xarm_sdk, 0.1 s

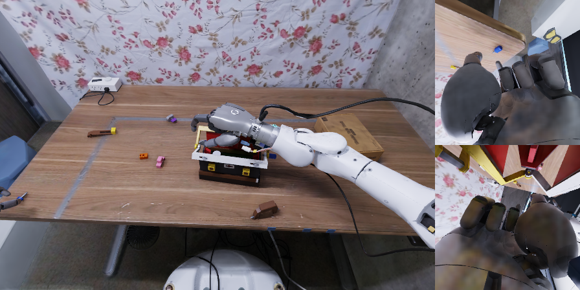R 502 85 166, 17 73 -67, -62 -45 -65, 30, tips -41 -141 236, -40 -180 236, -13 -138 139, 5 -143 129, 24 -149 124. L 354 627 52, 47 -20 -86, 43 90 3, 38, tips -59 144 226, -57 190 226, -25 148 130, -6 153 123, 13 163 111. Camera 39 18 617, 69 2 -73, 1 -100 -1
right.set_servo_cartesian([501.7, 84.7, 165.8, -135.9, 21.8, -33.9])
right.set_gripper_position(275)
right.move_thumb(-40.8, -140.9, 235.6)
right.move_index(-39.7, -180.5, 236.0)
right.move_middle(-12.8, -138.5, 139.2)
right.move_ring(4.9, -143.4, 129.4)
right.move_little(24.1, -148.9, 124.0)
left.set_servo_cartesian([354.5, 627.0, 51.9, 178.1, 30.8, 153.5])
left.set_gripper_position(342)
left.move_thumb(-58.8, 143.5, 225.8)
left.move_index(-57.2, 190.4, 225.9)
left.move_middle(-24.8, 147.6, 130.0)
left.move_ring(-5.9, 152.6, 122.5)
left.move_little(12.6, 163.0, 111.1)

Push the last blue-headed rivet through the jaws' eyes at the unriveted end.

right.set_servo_cartesian([501.9, 84.6, 165.9, -135.9, 21.8, -34.0])
right.set_gripper_position(296)
right.move_thumb(-40.6, -141.2, 235.5)
right.move_index(-39.6, -180.1, 235.8)
right.move_ring(4.9, -143.5, 129.3)
left.set_servo_cartesian([353.9, 640.2, 51.6, 178.9, 30.8, 155.4])
left.set_gripper_position(369)
left.move_index(-57.1, 190.3, 225.8)
